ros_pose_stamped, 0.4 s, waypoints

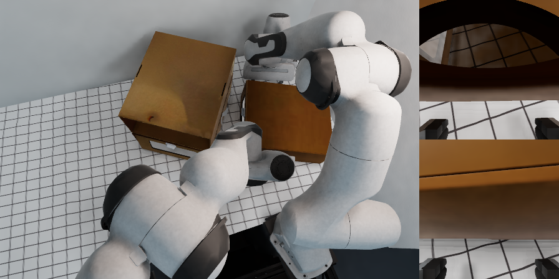R 544 -449 58, -36 15 -92, 45 89 -3, 78. L 261 -281 55, 32 -10 -94, -45 -89 -6, 78. Camera 73 -4 998, 33 -14 -93, -38 -93 0
right_pose: {position: {x: 0.5442, y: -0.4493, z: 0.0575}, orientation: {x: -0.228, y: -0.953, z: -0.031, w: 0.197}}
right_gripper: {position: 0.0780}
left_pose: {position: {x: 0.2605, y: -0.2814, z: 0.0545}, orientation: {x: 0.957, y: -0.233, z: 0.172, w: 0.013}}
left_gripper: {position: 0.0776}

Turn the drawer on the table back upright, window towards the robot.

right_pose: {position: {x: 0.5347, y: -0.4440, z: 0.0589}, orientation: {x: -0.229, y: -0.960, z: -0.024, w: 0.160}}
left_pose: {position: {x: 0.2702, y: -0.2865, z: 0.0540}, orientation: {x: 0.960, y: -0.234, z: 0.153, w: 0.007}}
left_gripper: {position: 0.0780}
